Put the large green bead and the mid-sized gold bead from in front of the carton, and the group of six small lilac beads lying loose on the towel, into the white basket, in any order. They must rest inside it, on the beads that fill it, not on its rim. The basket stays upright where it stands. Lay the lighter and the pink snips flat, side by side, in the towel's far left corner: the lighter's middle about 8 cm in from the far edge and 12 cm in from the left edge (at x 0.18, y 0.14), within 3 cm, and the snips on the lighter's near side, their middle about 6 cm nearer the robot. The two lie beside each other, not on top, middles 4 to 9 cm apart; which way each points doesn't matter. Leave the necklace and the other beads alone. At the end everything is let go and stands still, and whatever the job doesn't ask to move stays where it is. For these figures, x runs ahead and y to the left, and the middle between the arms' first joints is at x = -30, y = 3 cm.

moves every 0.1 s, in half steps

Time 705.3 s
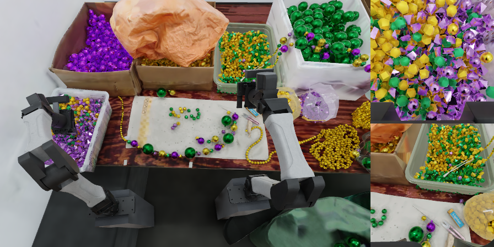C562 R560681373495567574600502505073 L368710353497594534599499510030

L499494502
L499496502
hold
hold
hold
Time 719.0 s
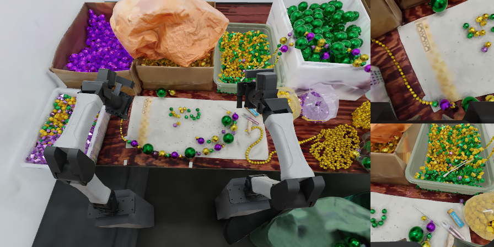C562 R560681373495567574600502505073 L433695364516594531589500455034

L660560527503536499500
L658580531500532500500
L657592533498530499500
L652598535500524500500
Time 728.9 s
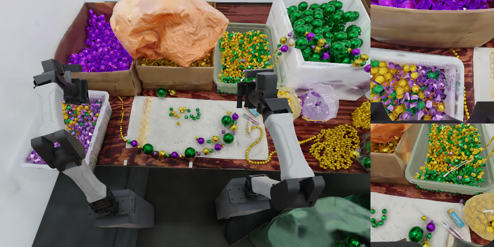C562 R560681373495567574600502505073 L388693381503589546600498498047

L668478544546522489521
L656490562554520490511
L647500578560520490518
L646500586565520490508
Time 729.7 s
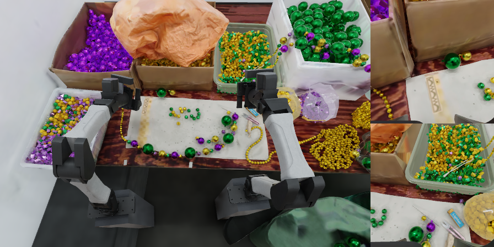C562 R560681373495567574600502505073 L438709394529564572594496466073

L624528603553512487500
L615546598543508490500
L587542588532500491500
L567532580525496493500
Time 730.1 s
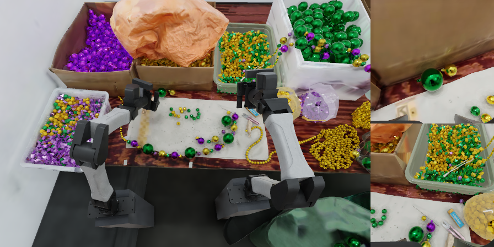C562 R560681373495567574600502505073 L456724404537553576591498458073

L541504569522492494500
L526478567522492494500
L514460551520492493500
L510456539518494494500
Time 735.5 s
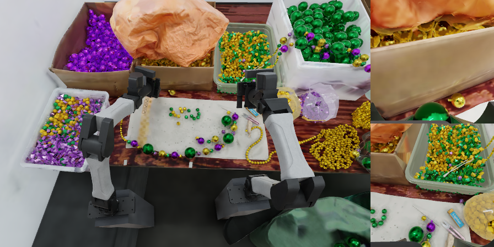C562 R560681373495567574600502505073 L456711418534545583593499463051

L362378432486486503490
L356420425472482506490
L354446418463482506490
L351450421461478505490
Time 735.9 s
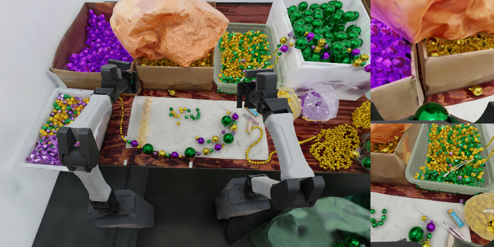C562 R560681373495567574600502505073 L431698411522555581597497475051

L348440422464476504490
L346438423465476505490
L346440423465476505490
L345458425465476505490
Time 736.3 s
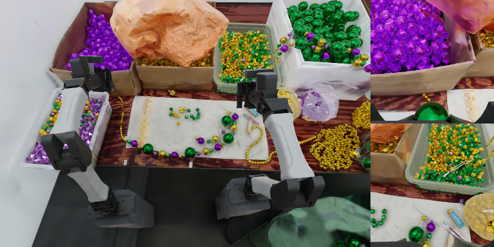C562 R560681373495567574600502505073 L404688403507567574600497493051

L344484427462476504490
L344526431458480502490
L346552432456482501490
L362574436463488500490
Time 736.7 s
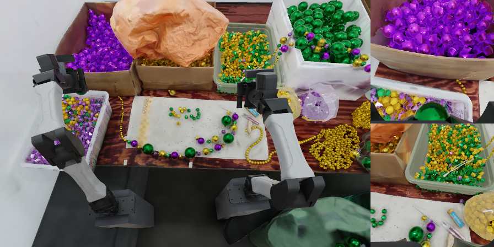C562 R560681373495567574600502505073 L376690396496578562600498509051

L378578445474494500490
L418576462487500501490
L449574481495506502490
L478560495499508502490
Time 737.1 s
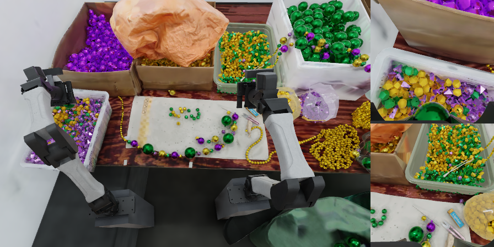C562 R560681373495567574600502505073 L360703387494585552599499514051

L494540510506508502490
L494512519511506505490
L494500519511506505490
L496490516509504504521
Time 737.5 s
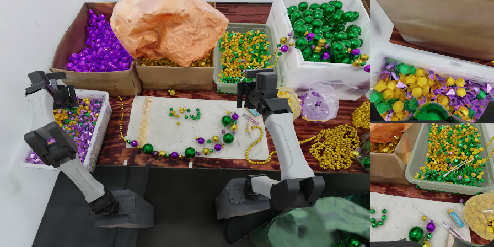C562 R560681373495567574600502505073 L360708388494585552599499513051

L496488514510504502520
L498488510508504501520
L500490511507504503500
L501490507506504502500
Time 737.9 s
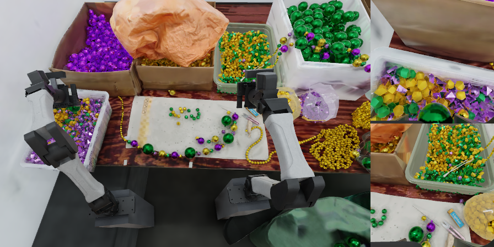C562 R560681373495567574600502505073 L360708389495584554599499511071

L501492503
L500492500
L501492498
L501492498
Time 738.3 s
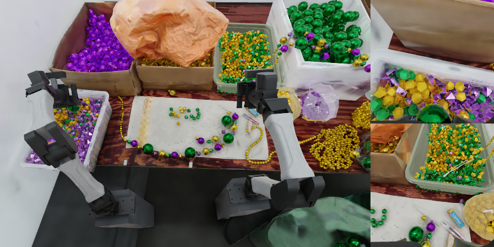C562 R560681373495567574600502505073 L360708390495584555599499510071

L501490498
L501490498
L500490500
L501490498
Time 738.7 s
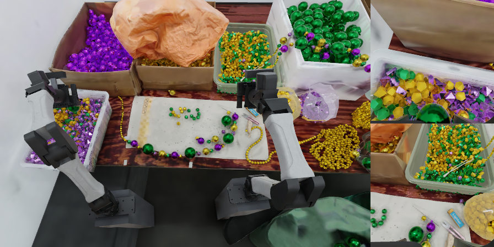C562 R560681373495567574600502505073 L360707389495583555599499510071

L500494500
hold
hold
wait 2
L500476500
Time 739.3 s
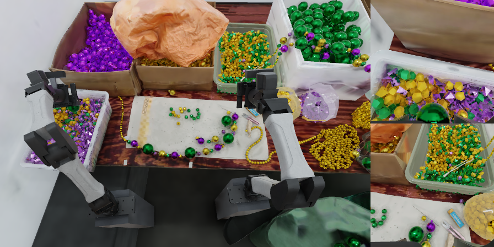C562 R560681373495567574600502505073 L360707389495583555599500510071

L501452498
L527414503503500499500
L552392506506502500500
L608414506508504497500
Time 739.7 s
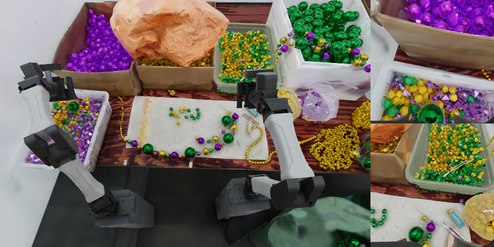C562 R560681373495567574600502505073 L363694391494580559600501509071

L653434507509506495500
L680468510513508495494
L678494520517506496494
L665522529523502497491
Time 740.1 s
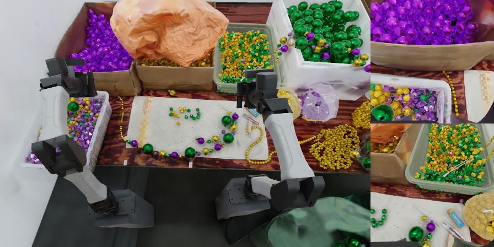C562 R560681373495567574600502505073 L394688391502577564600498499062

L654532542527498498500
L648534550533498499493
L648528557539498499500
L646528560542498498500
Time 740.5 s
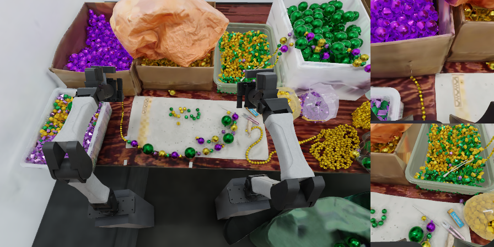C562 R560681373495567574600502505073 L421697393507571570600498491057

L647528563543498496500
L645532569543498496500
L644540570541498495500
L641562572536496496500
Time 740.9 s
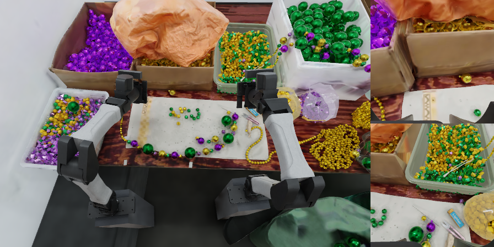C562 R560681373495567574600502505073 L447702399513556582599499485057

L640588569528496496500
L632600568520494498500
L625600569519494497500
L599582574517492496500
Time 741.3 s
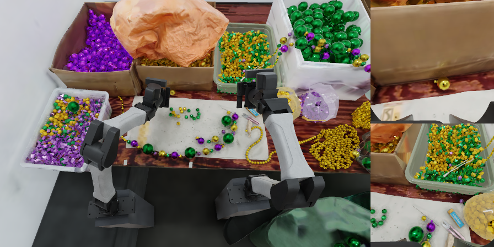C562 R560681373495567574600502505073 L470720406515551584598501481057

L580560579518490494500
L549536570516490494500
L528526559511490494500
L511520537506492496500
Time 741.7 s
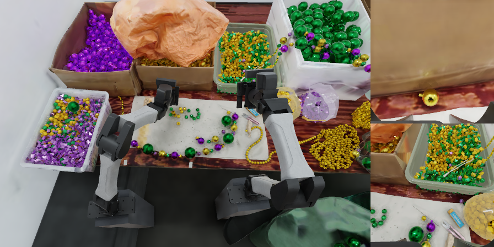C562 R560681373495567574600502505073 L478726413515546587598501483057

L503520523503492497500
L501522513501494498500
L499524513
L500526511
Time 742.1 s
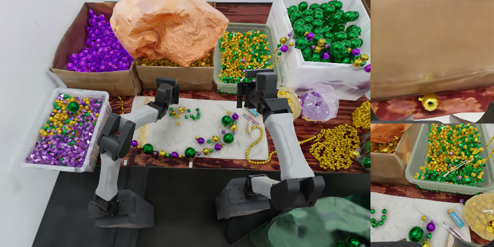C562 R560681373495567574600502505073 L478725415515544588599500484057

L500526511
L500524506
L498516504
L501504503
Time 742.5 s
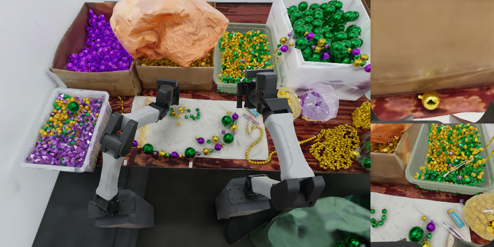C562 R560681373495567574600502505073 L478729416513546588599500486057

L500494504
L501492503
hold
hold
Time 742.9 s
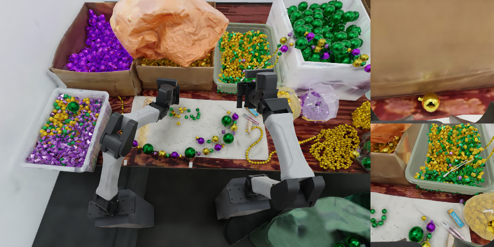C562 R560681373495567574600502505073 L478728416513545588599500486057

hold
L501508513
L502514527
L505524539
L505534541
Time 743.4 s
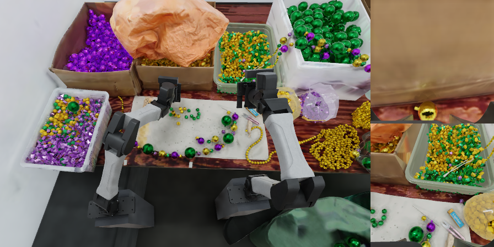C562 R560681373495567574600502505073 L481728421513542590599499486057

L497542533496502505500
L495544524494502504500
L495540513491504505500
L499536508494504504500
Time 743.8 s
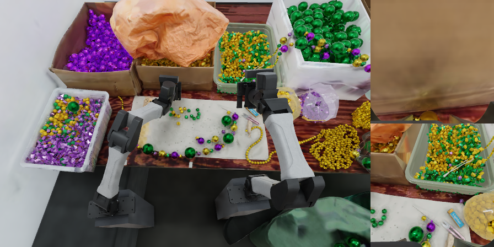C562 R560681373495567574600502505073 L481733426512542590599498487057

L499526502494504504500
L497522497494504504500
L497516497494504504500
L497514497494504504500
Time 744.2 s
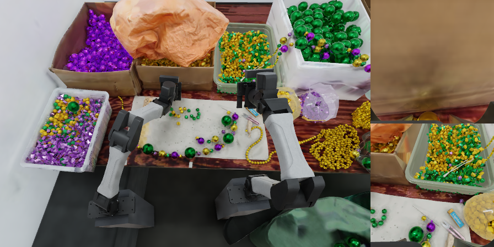C562 R560681373495567574600502505073 L481734427512543590599498487057

L497514497494504504500
L498516495494504504500
L496518494494504504500
L495518496494502504500
